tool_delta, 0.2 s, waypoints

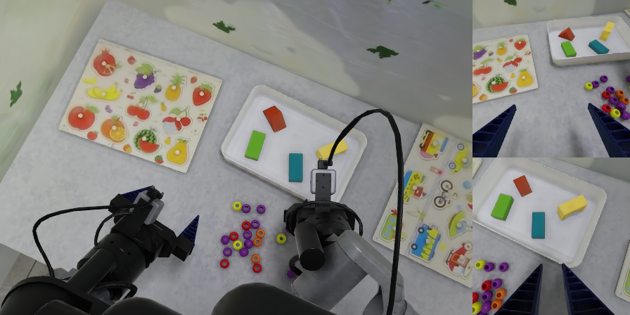R 153 1037 197, 2 82 58, 100 -1 -1, 30. L -120 1014 190, 45 58 68, 84 0 -55, 103. Camera 1119, 0 96 27, 100 0 0

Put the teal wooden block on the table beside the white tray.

R524490517501500500519
